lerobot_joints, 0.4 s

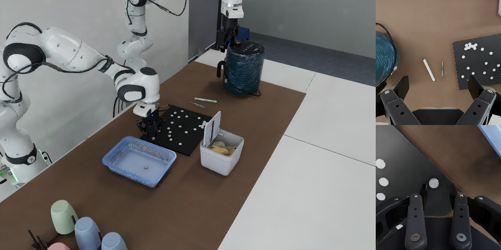R joints 23 17 21 -120 -6 135 89, 406 0 39, -4 1 -100, -64 -77 2, 36. L joints -5 5 0 -85 -1 91 3, 586 392 371, 1 -1 -100, -9 -100 1, 87. Camera 1109 -836 943, -40 68 -62, 85 52 1
{"right_j1.pos": 22.7, "right_j2.pos": 16.6, "right_j3.pos": 21.2, "right_j4.pos": -119.7, "right_j5.pos": -5.9, "right_j6.pos": 134.5, "right_j7.pos": 88.5, "right_grip.pos": 41, "left_j1.pos": -4.7, "left_j2.pos": 4.5, "left_j3.pos": 0.3, "left_j4.pos": -84.8, "left_j5.pos": -1.2, "left_j6.pos": 90.7, "left_j7.pos": 3.4, "left_grip.pos": 100}

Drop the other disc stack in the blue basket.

{"right_j1.pos": 24.3, "right_j2.pos": 18.6, "right_j3.pos": 19.9, "right_j4.pos": -119.9, "right_j5.pos": -10.0, "right_j6.pos": 137.6, "right_j7.pos": 92.6, "right_grip.pos": 41, "left_j1.pos": -4.7, "left_j2.pos": 4.5, "left_j3.pos": 0.3, "left_j4.pos": -84.8, "left_j5.pos": -1.2, "left_j6.pos": 90.7, "left_j7.pos": 3.4, "left_grip.pos": 100}
